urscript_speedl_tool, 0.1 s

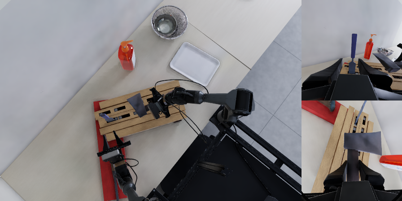R 10 1183 209, -52 85 -3, -48 -27 83, 33. L -195 1129 53, -36 4 93, 93 -1 36, 45. Camera 1340, 0 98 19, 100 0 0

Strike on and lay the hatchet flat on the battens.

speedl(in_tool([-0.019, -0.032, 0.044, 0.20, -0.17, 0.26]), a=5) # right
rq_move(255) # right
speedl(in_tool([0.002, -0.004, -0.002, 0.00, 0.04, -0.01]), a=5) # left
rq_move(139) # left
